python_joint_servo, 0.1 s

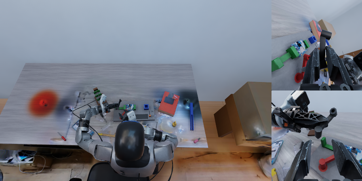R joints -33 -24 64 -25 46 8 -40, 263 84 126, 74 65 -14, 62 -75 -21, 35. L joints -32 57 -9 14 -81 59 -46, 313 114 137, 35 -92 -16, -48 -33 81, 10. Camera -99 -28 1049, 50 3 -87, 2 -100 -2
right.servo_j([-0.568, -0.411, 1.114, -0.435, 0.803, 0.134, -0.690])
right.gripper.move(0.035)
left.servo_j([-0.561, 0.987, -0.154, 0.240, -1.415, 1.034, -0.795])
left.gripper.move(0.010)

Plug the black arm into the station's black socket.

right.servo_j([-0.567, -0.411, 1.113, -0.431, 0.803, 0.123, -0.674])
left.servo_j([-0.563, 0.988, -0.148, 0.234, -1.425, 1.036, -0.802])
left.gripper.move(0.000)
